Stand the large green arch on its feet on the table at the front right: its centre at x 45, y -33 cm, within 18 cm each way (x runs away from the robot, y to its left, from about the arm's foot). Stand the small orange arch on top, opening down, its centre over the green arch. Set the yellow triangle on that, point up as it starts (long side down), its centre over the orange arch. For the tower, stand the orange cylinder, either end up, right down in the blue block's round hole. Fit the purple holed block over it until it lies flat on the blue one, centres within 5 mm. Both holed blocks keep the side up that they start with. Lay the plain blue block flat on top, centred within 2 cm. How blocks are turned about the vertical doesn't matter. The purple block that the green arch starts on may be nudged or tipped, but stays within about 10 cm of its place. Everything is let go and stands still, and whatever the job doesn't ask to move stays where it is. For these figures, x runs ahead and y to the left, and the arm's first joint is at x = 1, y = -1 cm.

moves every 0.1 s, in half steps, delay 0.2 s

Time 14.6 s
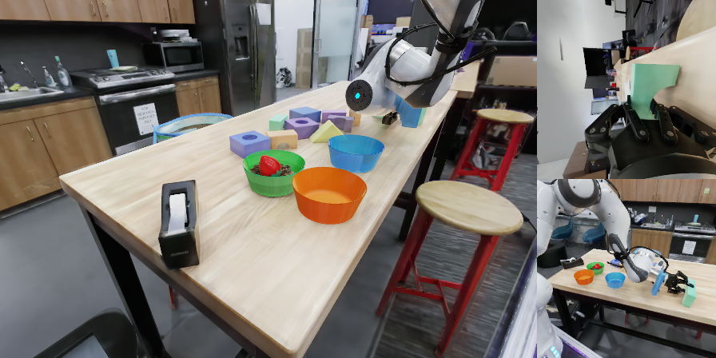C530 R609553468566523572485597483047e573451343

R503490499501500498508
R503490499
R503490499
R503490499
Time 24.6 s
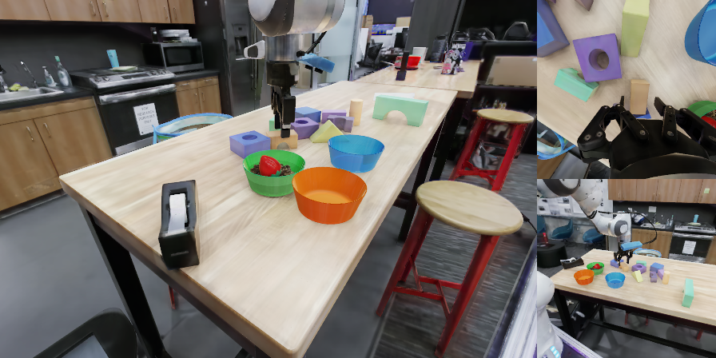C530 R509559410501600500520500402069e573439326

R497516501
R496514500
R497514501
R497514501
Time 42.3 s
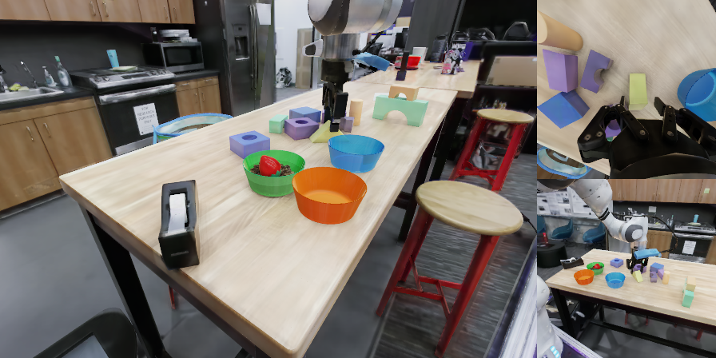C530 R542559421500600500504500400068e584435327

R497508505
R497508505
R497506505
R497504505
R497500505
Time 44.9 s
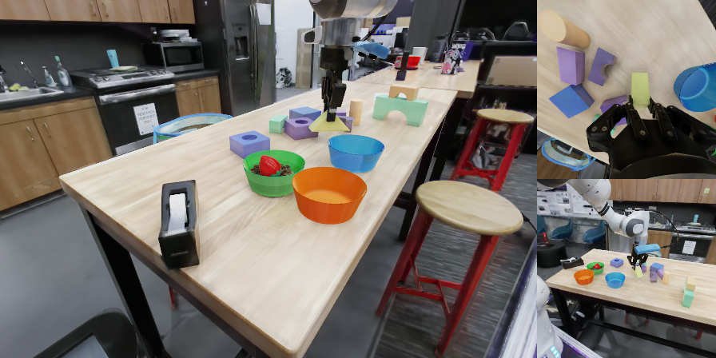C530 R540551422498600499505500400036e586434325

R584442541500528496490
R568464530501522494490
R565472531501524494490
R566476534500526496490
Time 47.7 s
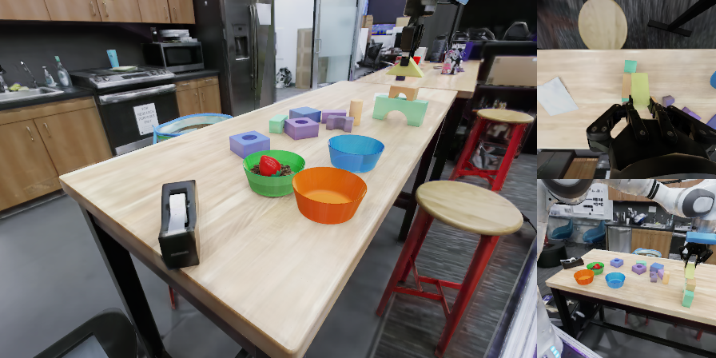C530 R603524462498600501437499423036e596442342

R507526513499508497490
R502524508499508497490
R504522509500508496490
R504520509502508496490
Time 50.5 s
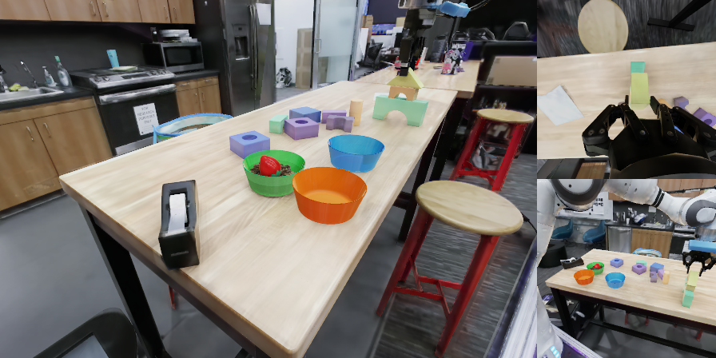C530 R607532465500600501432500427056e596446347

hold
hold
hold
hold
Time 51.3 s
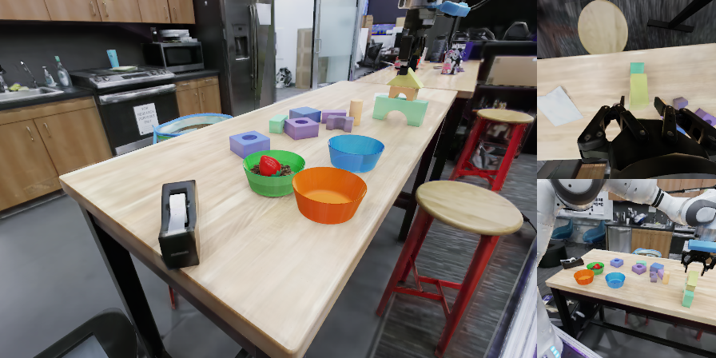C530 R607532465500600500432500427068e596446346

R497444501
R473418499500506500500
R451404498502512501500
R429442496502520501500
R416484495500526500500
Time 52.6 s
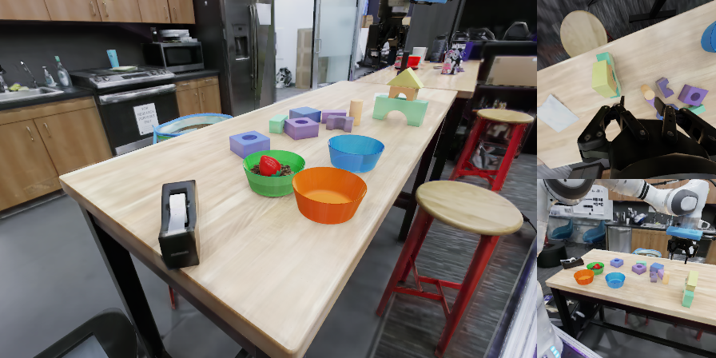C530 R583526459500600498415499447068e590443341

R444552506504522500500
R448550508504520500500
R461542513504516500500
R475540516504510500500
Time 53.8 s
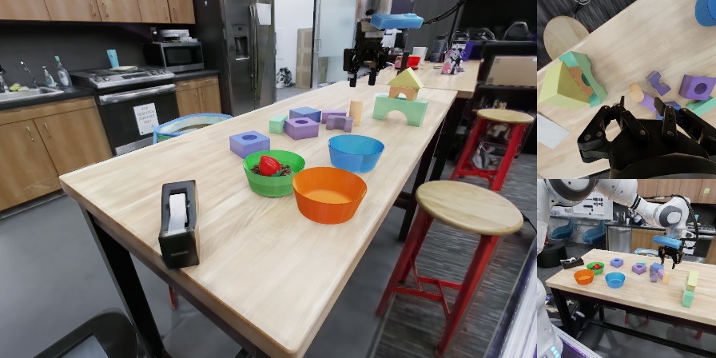C530 R570539455501600498408500461068e585444341

R491520520
R493516521
R493512521
R493512521
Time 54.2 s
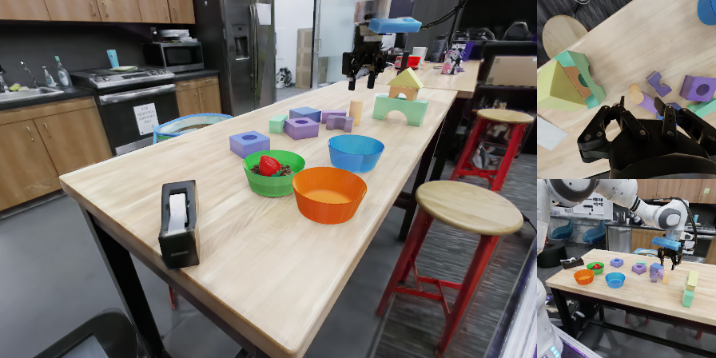C530 R570541455501600498408500461068e585444341

R493512517
R493510512
R495504509
R496500507
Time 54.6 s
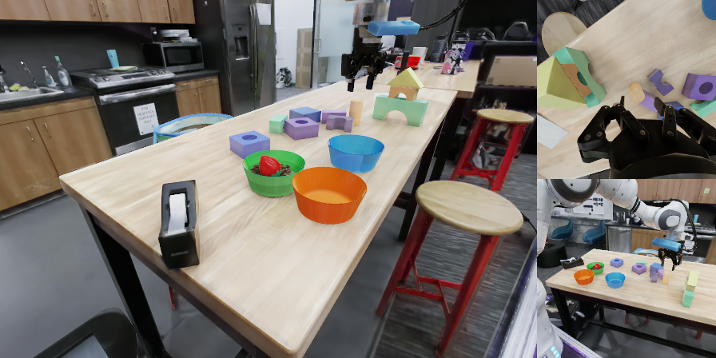C530 R569542457501600500408501461068e584445342

R499496506
R500494504
R501496503
hold
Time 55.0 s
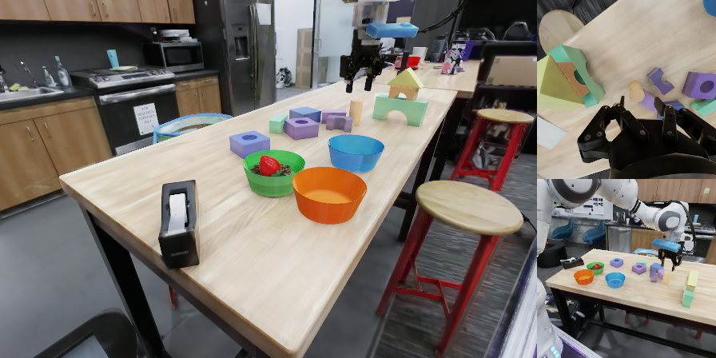C530 R569543457500600500408500461068e584445342

hold
hold
hold
hold
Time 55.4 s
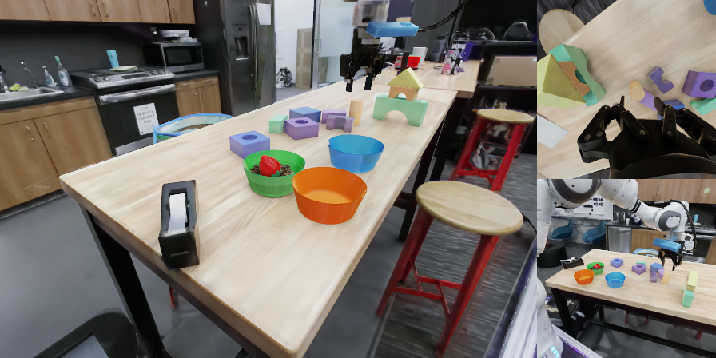C530 R569543458500600501408500462068e584445342

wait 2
R500516500
R502532501
R502544501
R501548503
R502542505
R500530504
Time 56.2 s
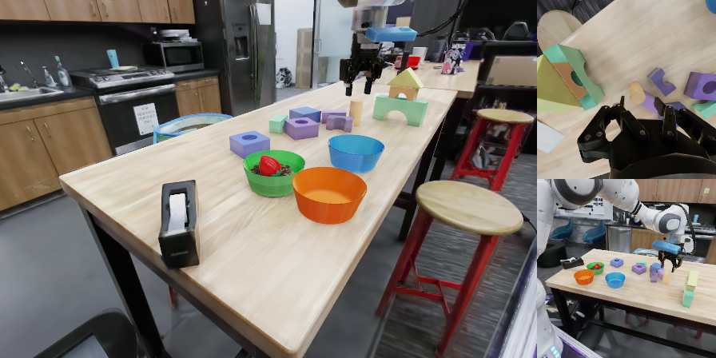C530 R569547457500600499408500462068e584446344

R501522503
R501518503
R502518501
R503520499
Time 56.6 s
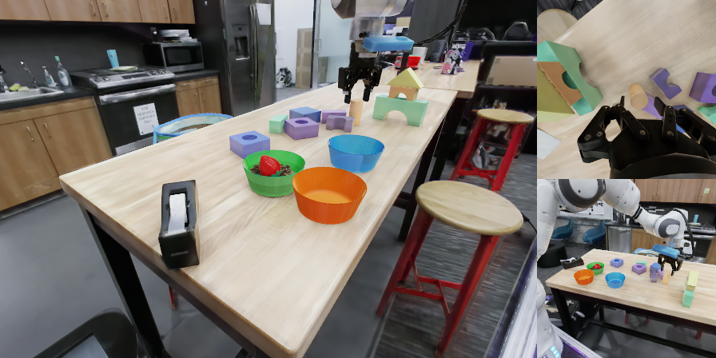C530 R569551458501600498407500462068e583448346

R502522496
R502522496
R502516496
R502510496
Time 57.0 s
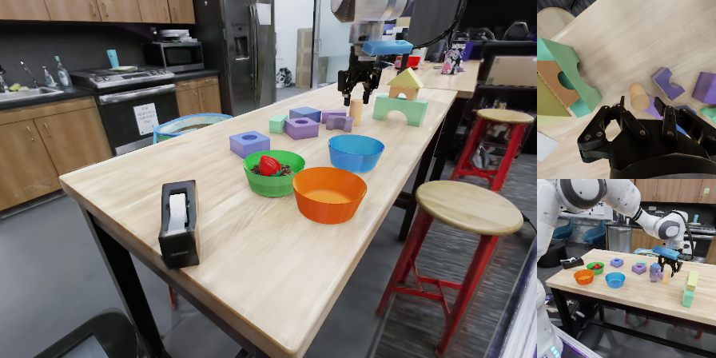C530 R569554458501600498407500462068e583449346

R502506496
R503504495
R503504495
R501502494
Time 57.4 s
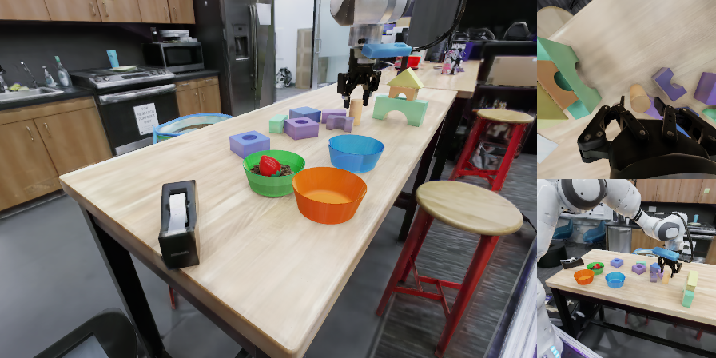C530 R569555458501600499407500462068e582450347

R500498491
R499494493
R499492493
R499492493
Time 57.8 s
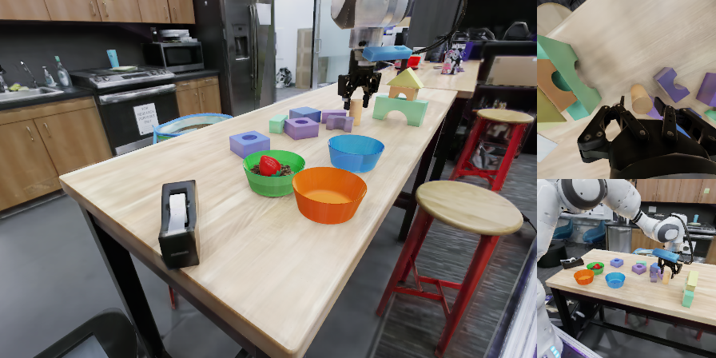C530 R569556459500600500408500461068e582449347

R498494495
hold
hold
hold
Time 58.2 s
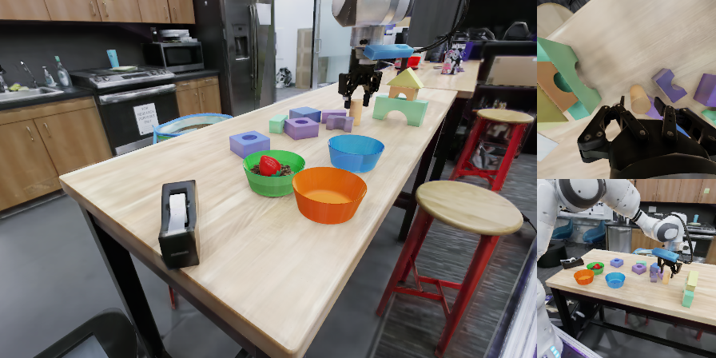C530 R569555458500600500408500461068e583448346

hold
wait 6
R501502503498502499460
R503502504498502499460
R503502504498502499460
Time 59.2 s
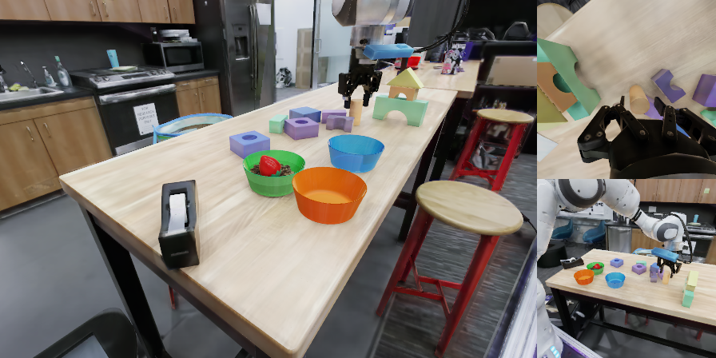C530 R569555457500600500408500461067e583448345

R503500504498502499460
R503500504498502499460
R503500504498502499463
R503480499498502499464
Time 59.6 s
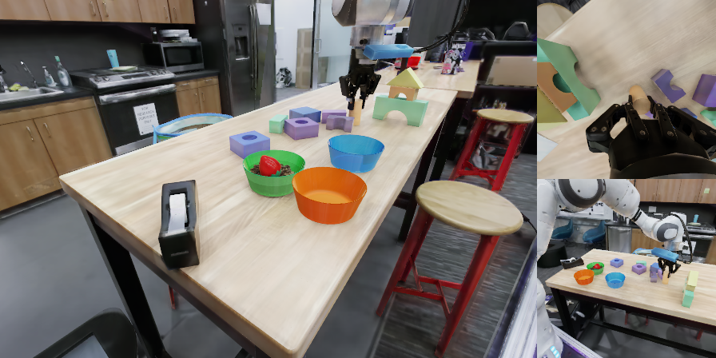C530 R569555457500600500408500461037e583448345

R504460497498502499464
R502440496498502499464
R501426494
R489412483
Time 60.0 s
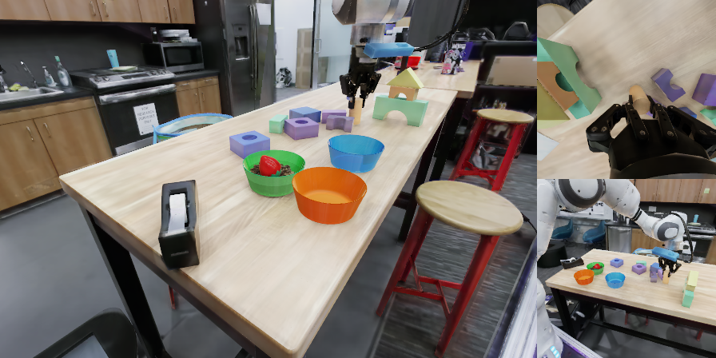C530 R569553458500600500408500461037e583448345

R480404473
R460422456
R442442443
R432460433
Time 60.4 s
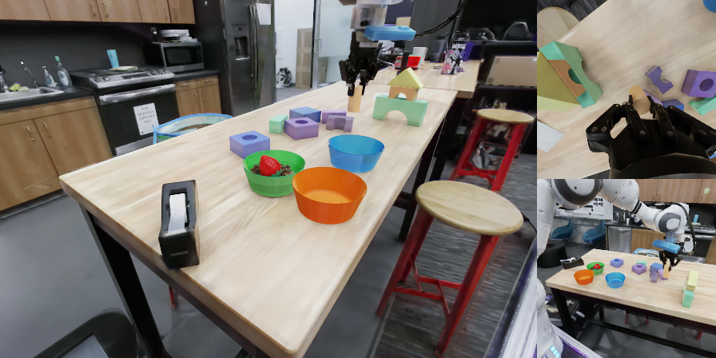C530 R566543458498600500408498462037e584446343

R450478441
R452488437
R450492432
R442490427
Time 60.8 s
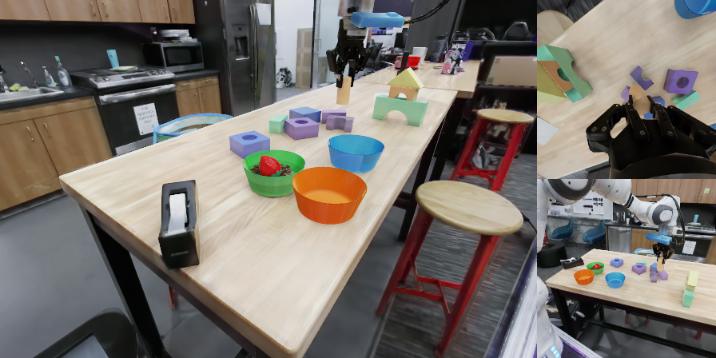C530 R556537452499600500408499462037e582443338

R453490436
R449488436
R447488435
R439488433
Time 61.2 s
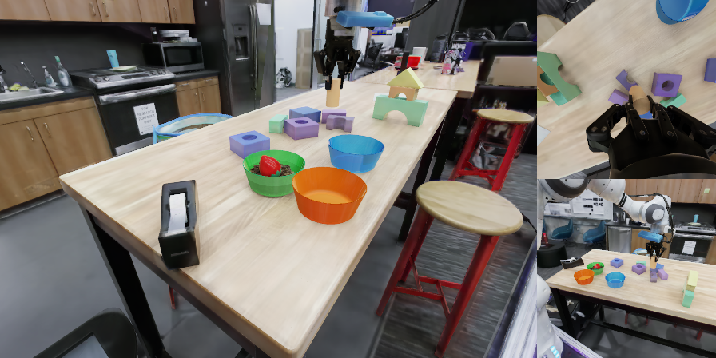C530 R546537445499600498407499462037e581441335

R454490443
R450490441
R447492442505502498490
R439490437505502498490
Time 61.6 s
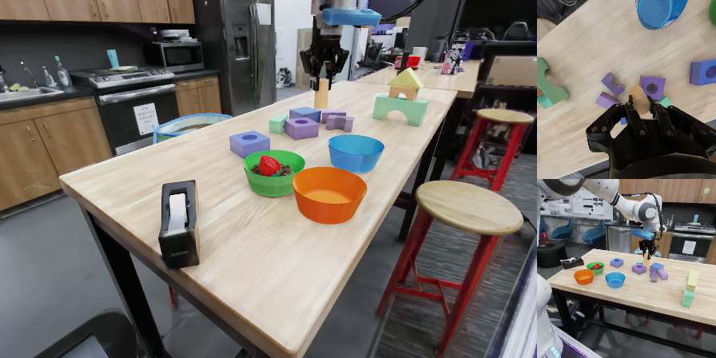C530 R536537438499600497407498462037e579440332

R452492446505500498490
R450490445
R446490444
R439490440
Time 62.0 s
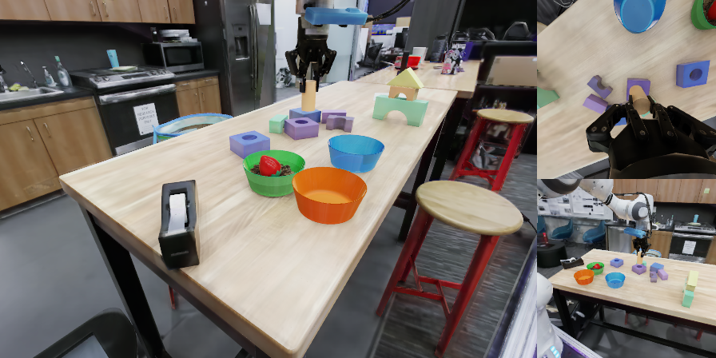C530 R526537431499600498407499463037e578439329

R453492449505500498490
R451492448505500498490
R448492444505500498490
R439490440505500498490
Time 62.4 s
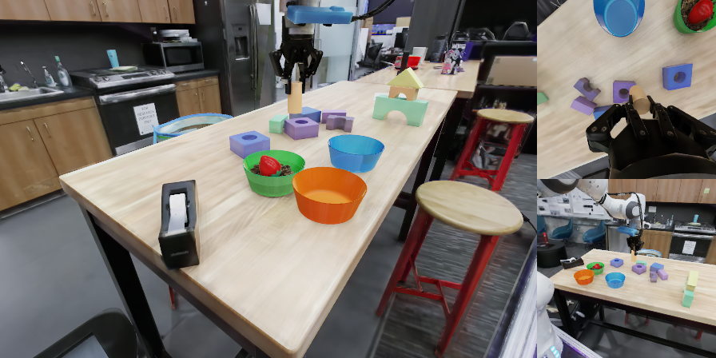C530 R516536425499600497407499463037e576438327

R454490450507500499490
R450490450507500499490
R448490449
R440490442
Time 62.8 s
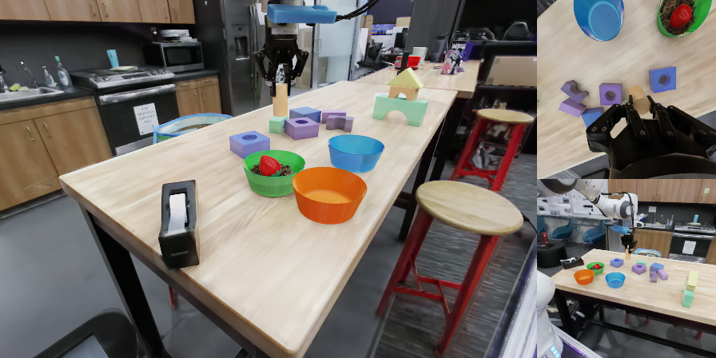C530 R507536418500600498407499463037e574438325

R452490454
R450494454
R451496460
R451498464
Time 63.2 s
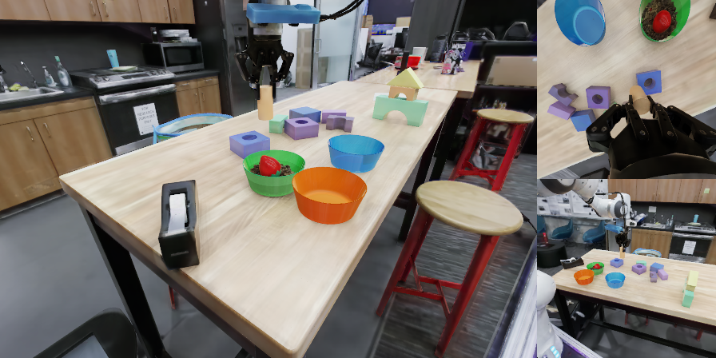C530 R497536410499600498407499463037e573438323

R454500468
R465500481
R479512493
R489520503
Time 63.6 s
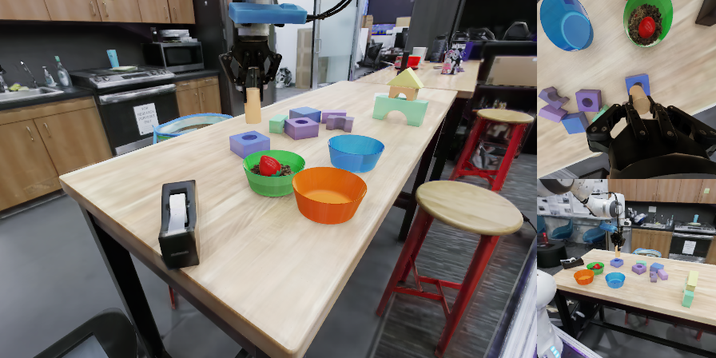C530 R490536404499600498407498463036e571438322

R496524507
R497526505
R498524504
R499522502
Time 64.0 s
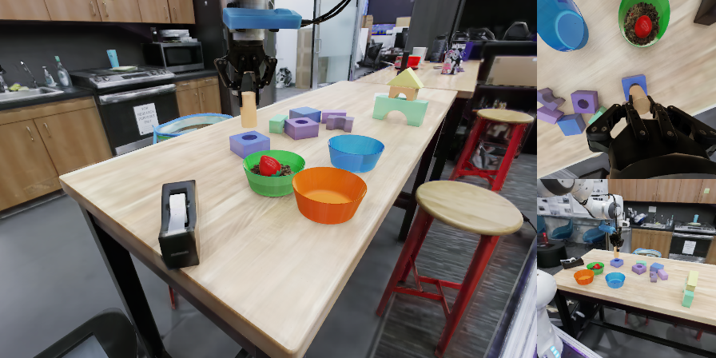C530 R488539403499600498407499463037e570439322

R499520502
R500518500
R501512498
R502508496
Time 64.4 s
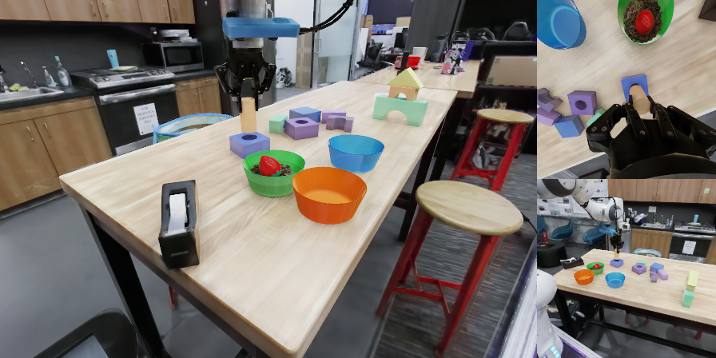C530 R488542404500600499407499463037e569440323

R502504496
R502502496
R502502496
R502502496
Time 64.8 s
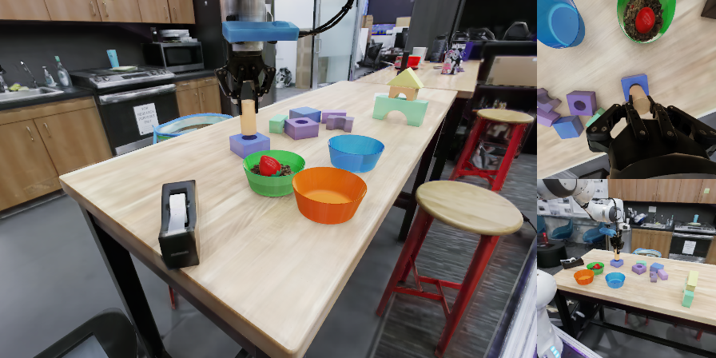C530 R488543404500600499407499463037e568440323

R505502496
R505498496
R505496496
R506492497
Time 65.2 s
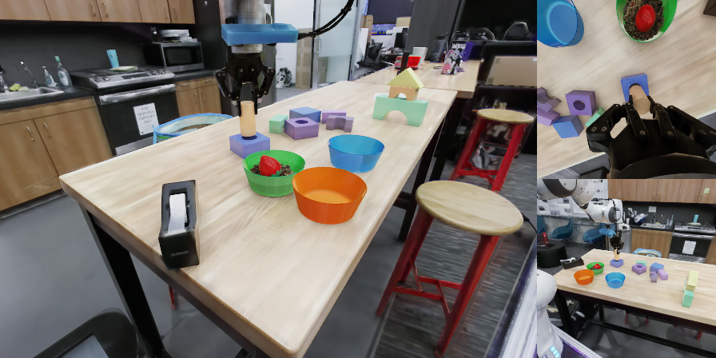C530 R487544404500600500407500463037e568440323

R506492497
R505494498
R503496499
hold
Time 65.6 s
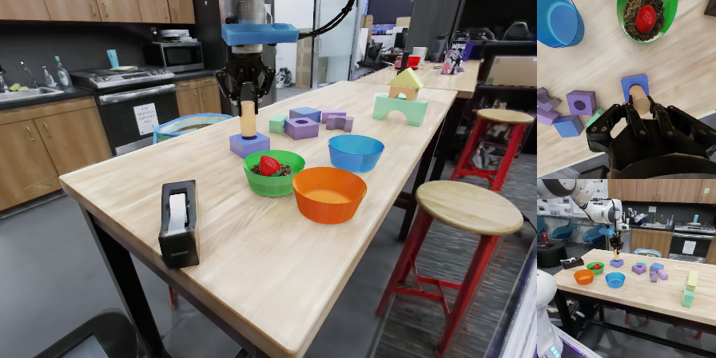C530 R488544404500600501407500463037e569440323

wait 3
R499506502
R499508502
R499512502
R497512501
R496512503
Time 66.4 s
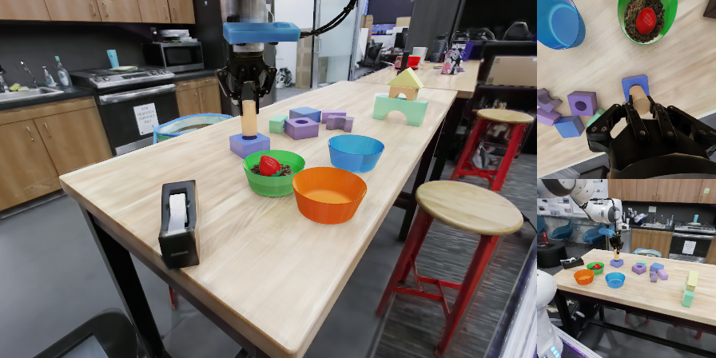C530 R488543403500600500407500463036e569439322

R496512503
R495510504
R495510504
R495508504
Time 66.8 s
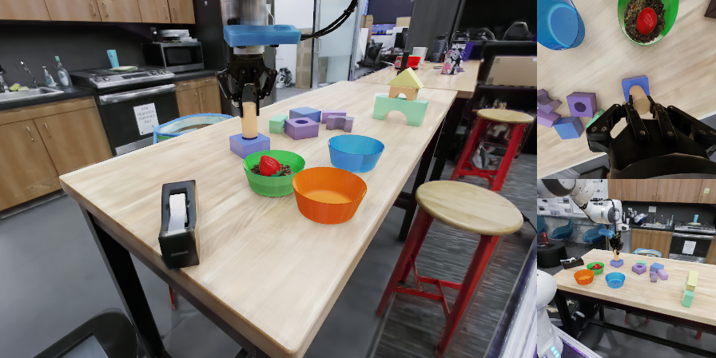C530 R489544403500600500407500463036e569440322

R495508504
R494506506
R494506506
R494506506
R497506505
R497504505
R497502505
R495500504
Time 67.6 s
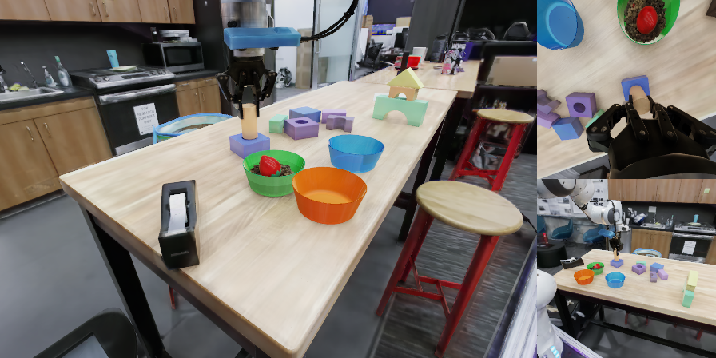C530 R489545403500600501407500463036e569440322

R496498503
R496498503
R496498503
hold
hold
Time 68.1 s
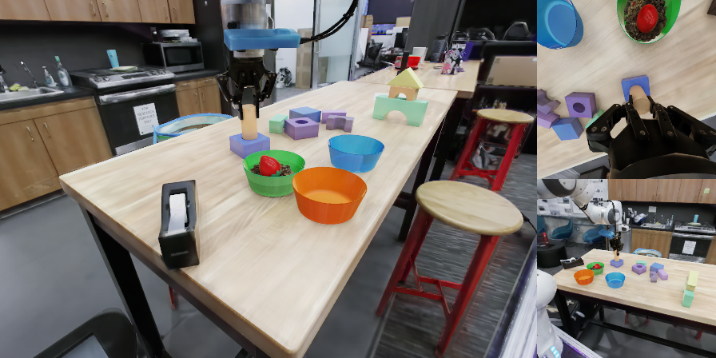C530 R488546403500600501407500463036e569440323

hold
hold
hold
hold
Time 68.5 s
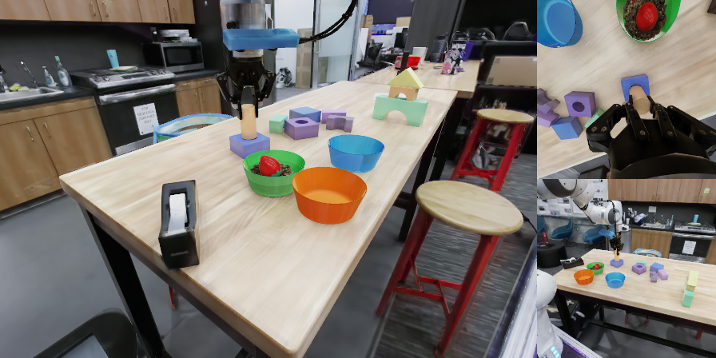C530 R488546404500600501407500463036e568440323

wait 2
R501502498
hold
R501504498
R501504498
R501504498
R501504498
R501504498
R501504498
R501506498
R501508498
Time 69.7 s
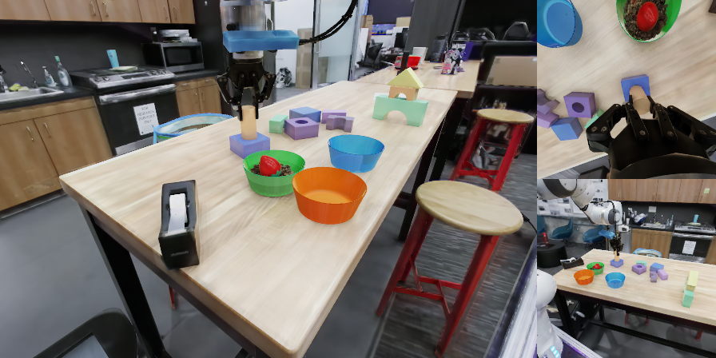C530 R488546404500600501407500463036e568440323

R501508498
R501506498
hold
hold
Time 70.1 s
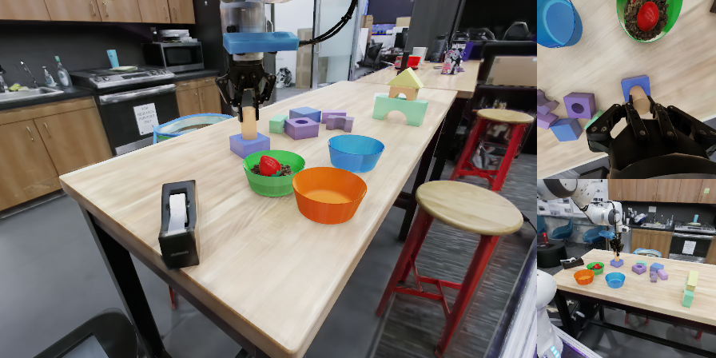C530 R488547404500600500407501463036e568441323

hold
R498512499
R497522501
R497528501
R497532501
R498530499
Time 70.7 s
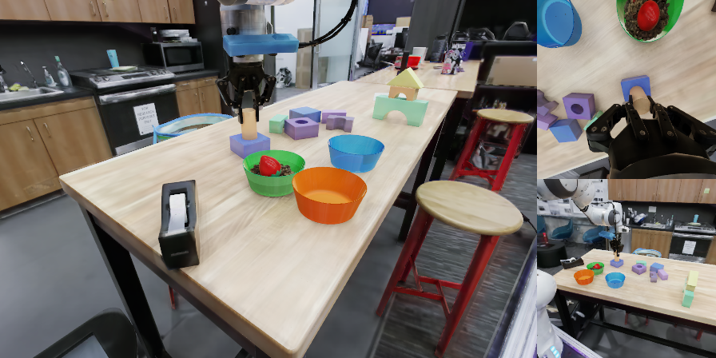C530 R488549404501600500407501463036e567441324

R499526497
R499522497
R500520496
R500518496
